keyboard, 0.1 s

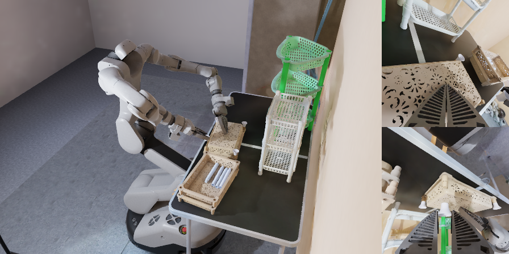R 84 1132 1564, 77 59 25, -30 0 95, 30. L 207 1188 1682, 18 60 -78, -59 -56 -57, 0. Camera 1253, 0 56 83, 100 0 0

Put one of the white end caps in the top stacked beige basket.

R> r6 x6
